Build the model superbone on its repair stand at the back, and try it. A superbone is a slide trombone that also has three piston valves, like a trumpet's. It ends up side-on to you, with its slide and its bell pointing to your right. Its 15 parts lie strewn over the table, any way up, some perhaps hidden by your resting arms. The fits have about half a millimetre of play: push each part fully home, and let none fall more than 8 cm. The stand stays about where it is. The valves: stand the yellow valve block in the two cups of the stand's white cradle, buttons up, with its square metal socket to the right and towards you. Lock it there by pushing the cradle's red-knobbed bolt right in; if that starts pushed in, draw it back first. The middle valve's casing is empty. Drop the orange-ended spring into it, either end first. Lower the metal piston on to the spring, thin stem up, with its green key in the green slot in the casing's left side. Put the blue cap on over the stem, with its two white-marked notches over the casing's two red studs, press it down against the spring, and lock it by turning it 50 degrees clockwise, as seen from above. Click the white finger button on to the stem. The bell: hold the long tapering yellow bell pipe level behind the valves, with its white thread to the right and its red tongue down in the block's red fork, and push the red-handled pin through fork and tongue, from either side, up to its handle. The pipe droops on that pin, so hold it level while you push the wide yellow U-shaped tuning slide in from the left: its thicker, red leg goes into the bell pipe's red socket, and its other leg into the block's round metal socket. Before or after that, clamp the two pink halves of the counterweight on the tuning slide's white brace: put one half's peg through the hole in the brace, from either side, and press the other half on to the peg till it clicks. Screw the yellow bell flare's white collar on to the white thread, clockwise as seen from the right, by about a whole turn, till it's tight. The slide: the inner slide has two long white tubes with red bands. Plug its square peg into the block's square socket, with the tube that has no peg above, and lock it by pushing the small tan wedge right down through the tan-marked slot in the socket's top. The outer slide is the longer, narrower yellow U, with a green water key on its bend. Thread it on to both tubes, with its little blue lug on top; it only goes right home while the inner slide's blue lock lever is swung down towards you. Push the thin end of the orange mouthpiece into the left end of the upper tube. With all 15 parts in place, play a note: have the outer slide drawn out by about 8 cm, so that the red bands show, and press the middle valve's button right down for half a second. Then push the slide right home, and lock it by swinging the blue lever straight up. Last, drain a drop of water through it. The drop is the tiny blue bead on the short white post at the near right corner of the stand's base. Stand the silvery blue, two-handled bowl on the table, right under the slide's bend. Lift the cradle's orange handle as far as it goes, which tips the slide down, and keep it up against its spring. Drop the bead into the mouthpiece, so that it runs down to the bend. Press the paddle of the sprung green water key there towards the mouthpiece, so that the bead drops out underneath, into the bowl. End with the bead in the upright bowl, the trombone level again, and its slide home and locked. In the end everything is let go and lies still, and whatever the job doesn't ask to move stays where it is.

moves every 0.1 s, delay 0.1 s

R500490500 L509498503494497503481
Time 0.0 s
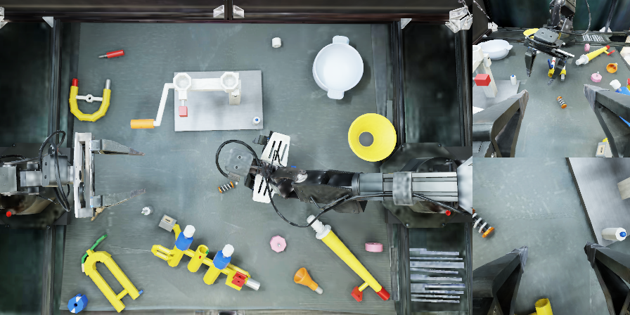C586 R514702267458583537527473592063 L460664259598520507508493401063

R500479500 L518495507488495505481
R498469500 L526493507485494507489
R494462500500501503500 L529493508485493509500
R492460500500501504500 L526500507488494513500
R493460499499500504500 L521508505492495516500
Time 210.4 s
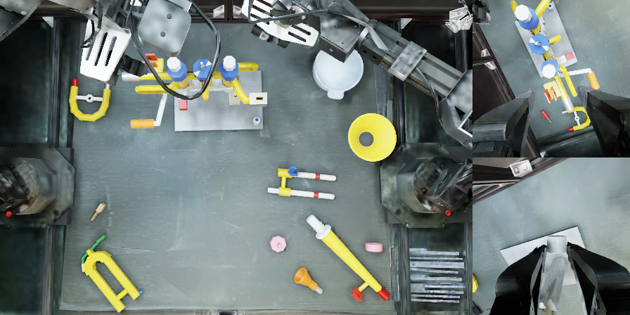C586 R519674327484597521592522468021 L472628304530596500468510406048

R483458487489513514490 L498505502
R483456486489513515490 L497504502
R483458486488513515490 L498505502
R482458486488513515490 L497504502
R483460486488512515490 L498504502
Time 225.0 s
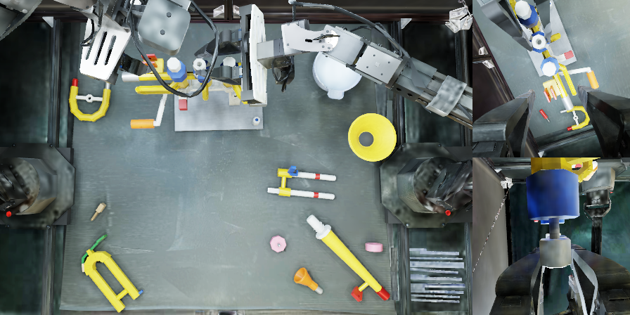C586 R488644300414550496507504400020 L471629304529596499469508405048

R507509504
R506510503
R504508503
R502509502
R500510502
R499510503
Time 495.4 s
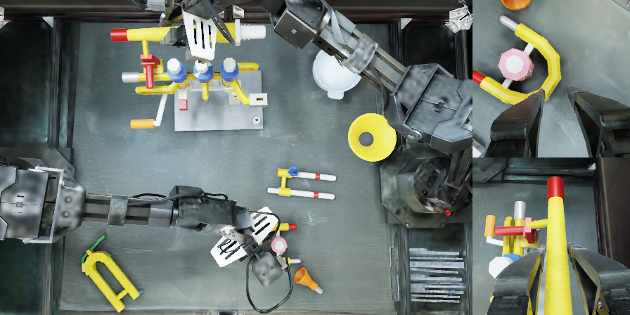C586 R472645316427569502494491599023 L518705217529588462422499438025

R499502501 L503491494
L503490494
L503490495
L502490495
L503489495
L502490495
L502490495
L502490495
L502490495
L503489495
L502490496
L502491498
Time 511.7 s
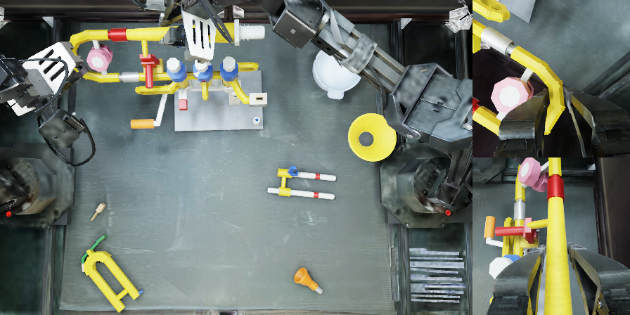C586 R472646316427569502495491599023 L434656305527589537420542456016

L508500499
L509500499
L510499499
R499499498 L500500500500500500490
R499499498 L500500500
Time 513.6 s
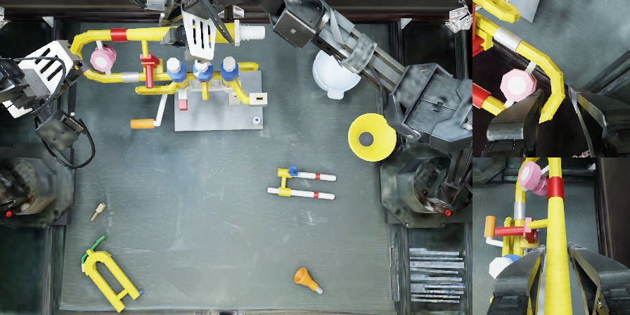C586 R472646316427569502495492600023 L436650303527589538422543455028

L530484490504501489500
L527489494504501491500
L530490494504502491500
L534490495504501489500
L540489492504502487500
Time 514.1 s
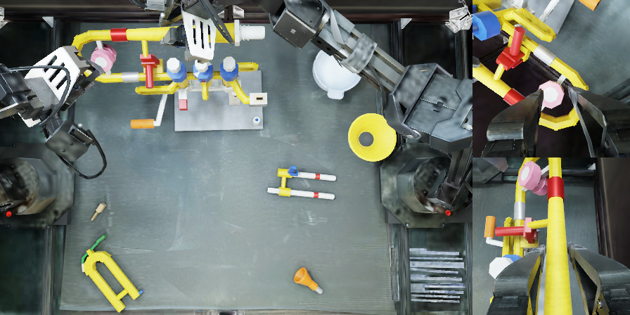C586 R472646316427569502495492600023 L448644300540582542429556458028

L541489492504502487500
L541488492505502486500
L540488493505502487500
L540488492505502487500
L540488491505502487500
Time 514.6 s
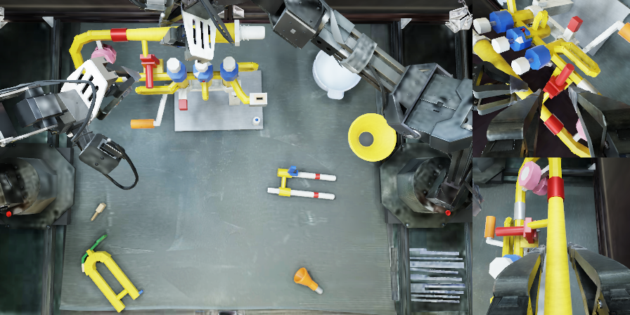C586 R472646316427569502495492600023 L463640296555571545439570463028

L528490493504502491500
L523491495503502492500
L522491497503501492500
L521491497503501492500
L518493496503501494500
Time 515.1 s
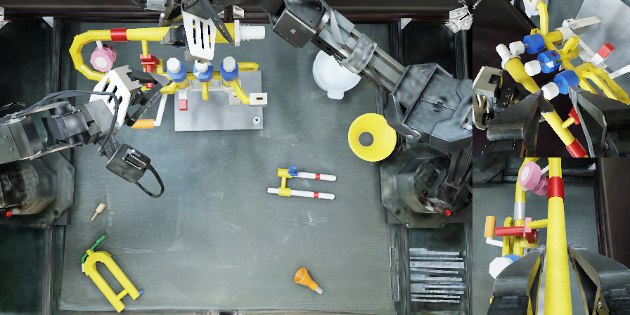C586 R472646316427569502495492600023 L476637293565560547449580468028

L513493498502501495500
L511493498502501496500
L508494499501500496500
L507495499501500497500
R500500500500499499514 L504495500
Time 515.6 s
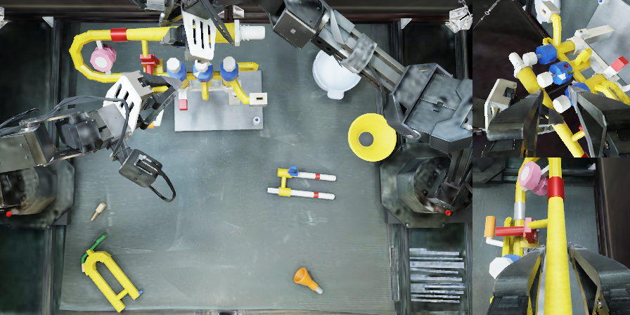C586 R472646316427569502495492600023 L480636292568557547452582469028

R500499500500499500514 L502496500
R499500500500500500512 L501496500
L501496500
R500501502 L501496500
R500501502 L501496500
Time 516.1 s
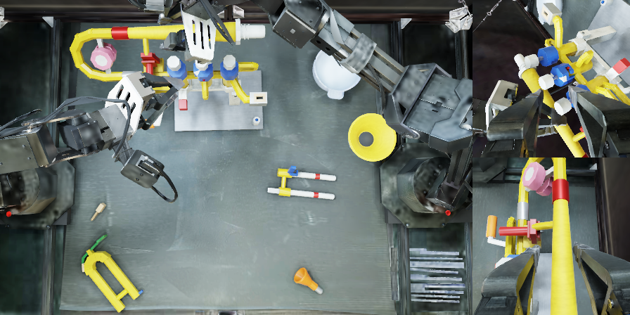C586 R472645315428569501494492599036 L481636292568556547453583470028

R500501502 L501496500
R508494502 L500497501
R515486502 L500497501
R521477502500501500515 L500497501
R524469501499502501515 L500497501
R525464502497504503508 L500497501
R524461502496506504500 L500497501
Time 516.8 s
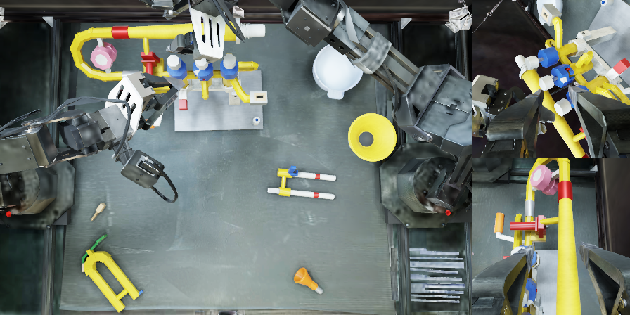C586 R477637314427568500494493600051 L481636292568556547453583470028

R519469503496506504500 L500497500
R516473497494507502500 L500497500
R516474491490509501500 L500497501
R515483486487511499500 L500498501
R513492483486512496500 L500498501
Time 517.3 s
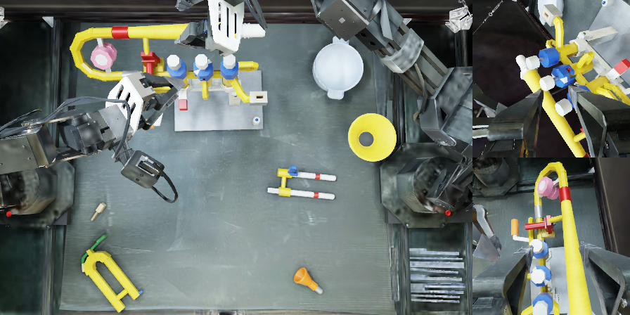C586 R482627311425567501504503600051 L481635292568556547453583470028

R512504481486513493500
R511511478486513491500
R511513478486514491500
R512513479487514490500
R513514481487515490500
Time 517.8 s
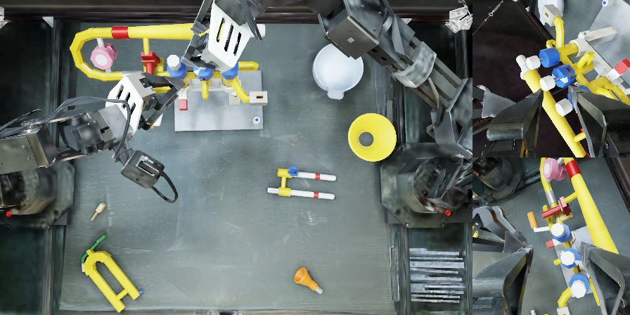C586 R487629303433574500526523594051 L481635292569555547453583470028

R514514481488515490500
R513512481490514491500
R513511485492513492500
R511509488493511493500
R509506494496506495500
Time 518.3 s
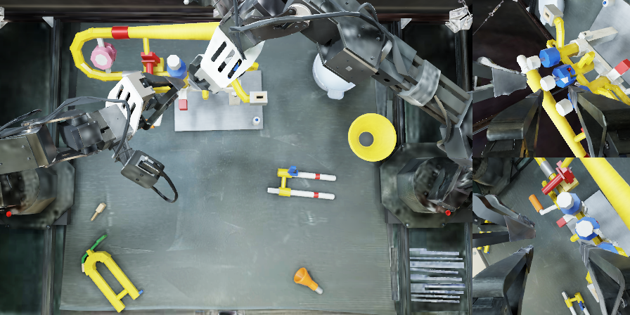C586 R491634295444583500549533581051 L481635292569555547453583470028

R508505496497505496500
R508505495497506496500
R508505495497506496500
R507506494497506496500
R507506495497506496500
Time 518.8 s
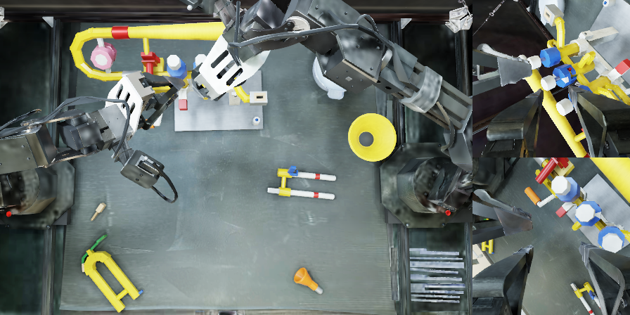C586 R493636291449586500559535573051 L481635292569555547454583470029

R507506495497506496500
R506504497499503497500
R505502499
R504502500
R504501501
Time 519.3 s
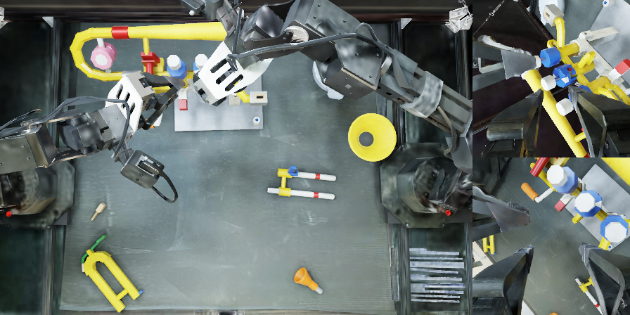C586 R494637290451587500562535570051 L481635292569555547454583470029

R504501501
R504501501
R504501501
R504502501
R504502501
R502502501
R502501501
R502500501
R502501502
R502501502
R502500501
R502500501
hold
R502500501
hold
R502501501
hold
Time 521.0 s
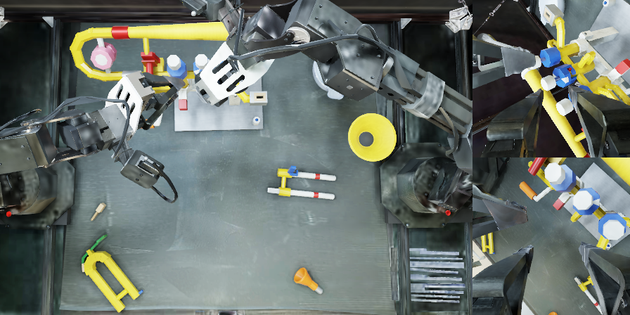C586 R495637290452588501563534570051 L481635292569555547454583470029

hold
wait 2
R505506494496507496500
R510511488493513492500
R514515482493516490500
R516517481493516490500
